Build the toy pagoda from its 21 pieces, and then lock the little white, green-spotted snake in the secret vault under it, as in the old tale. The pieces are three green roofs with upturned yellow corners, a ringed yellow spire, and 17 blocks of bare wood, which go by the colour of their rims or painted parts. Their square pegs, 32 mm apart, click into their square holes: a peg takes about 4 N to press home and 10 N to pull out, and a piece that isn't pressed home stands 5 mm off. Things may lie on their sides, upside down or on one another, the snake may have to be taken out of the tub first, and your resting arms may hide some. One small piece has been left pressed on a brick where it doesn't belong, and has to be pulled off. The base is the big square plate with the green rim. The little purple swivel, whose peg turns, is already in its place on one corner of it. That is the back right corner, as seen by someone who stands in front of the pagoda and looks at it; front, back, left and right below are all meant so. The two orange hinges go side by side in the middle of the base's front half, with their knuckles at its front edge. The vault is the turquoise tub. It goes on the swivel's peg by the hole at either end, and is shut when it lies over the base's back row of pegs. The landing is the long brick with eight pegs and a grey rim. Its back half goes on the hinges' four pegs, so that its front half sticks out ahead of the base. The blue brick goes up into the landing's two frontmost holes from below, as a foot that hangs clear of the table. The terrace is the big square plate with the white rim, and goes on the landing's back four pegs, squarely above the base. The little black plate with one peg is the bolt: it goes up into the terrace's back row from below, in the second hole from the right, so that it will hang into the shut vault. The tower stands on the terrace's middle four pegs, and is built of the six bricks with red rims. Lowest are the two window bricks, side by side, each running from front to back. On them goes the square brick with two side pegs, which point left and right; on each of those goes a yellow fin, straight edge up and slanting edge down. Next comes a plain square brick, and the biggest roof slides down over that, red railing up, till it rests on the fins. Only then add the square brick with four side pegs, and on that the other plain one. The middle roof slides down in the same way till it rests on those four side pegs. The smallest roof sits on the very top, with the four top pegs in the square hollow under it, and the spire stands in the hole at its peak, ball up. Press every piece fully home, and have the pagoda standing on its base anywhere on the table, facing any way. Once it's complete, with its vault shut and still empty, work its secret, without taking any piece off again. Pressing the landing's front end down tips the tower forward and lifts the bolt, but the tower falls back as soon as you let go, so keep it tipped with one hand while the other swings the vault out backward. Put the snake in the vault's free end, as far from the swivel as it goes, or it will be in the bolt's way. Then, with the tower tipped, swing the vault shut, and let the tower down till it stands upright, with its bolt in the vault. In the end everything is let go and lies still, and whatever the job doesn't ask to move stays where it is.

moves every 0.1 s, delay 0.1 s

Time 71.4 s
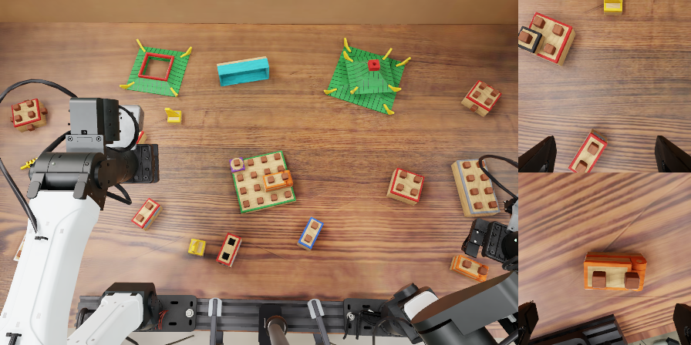C569 R609689275500600505592502461084 L445665321501590543600497505061

R505508493496502502500
R505507493496502501500
R504507493496502501500
R504506493496502501500
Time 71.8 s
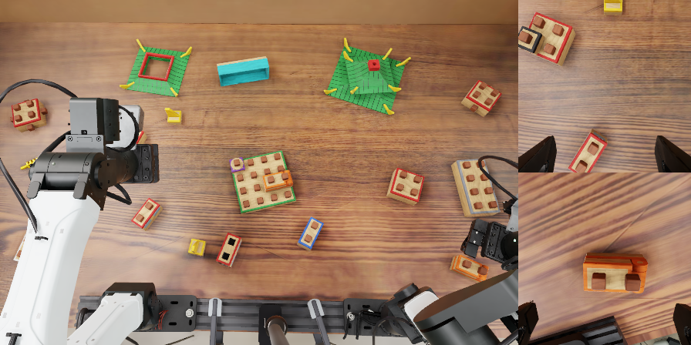C569 R609690275500600505592502461084 L445665321501590543600497505061

R504506493496502501500
R505505493496502501500
R505505493496502501500
R505505493496502501500
R505505493496502501500
R505505493496502501500
R504504494496502500500
